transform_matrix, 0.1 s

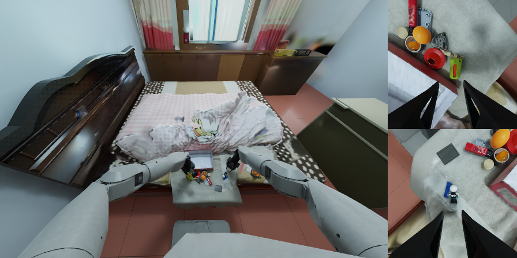R 529 -251 75, -35 31 -89, 67 74 -1, 36. L 501 103 97, -11 -11 -99, -63 78 -1, 50. Base. Camera 160 58 1040, 66 0 -75, 0 -100 -1
right matrix: -0.652 0.674 -0.347 0.529 0.599 0.738 0.309 -0.251 0.465 -0.007 -0.885 0.075; gripper: 0.036
left matrix: -0.767 -0.632 -0.111 0.501 -0.623 0.775 -0.108 0.103 0.154 -0.014 -0.988 0.097; gripper: 0.050
base: 0.000 0.000 0.000

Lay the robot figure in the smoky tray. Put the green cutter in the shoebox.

right matrix: -0.670 0.651 -0.358 0.526 0.574 0.759 0.306 -0.250 0.471 -0.001 -0.882 0.072; gripper: 0.035
left matrix: -0.762 -0.647 -0.006 0.515 -0.647 0.762 -0.021 0.114 0.019 -0.012 -1.000 0.096; gripper: 0.051
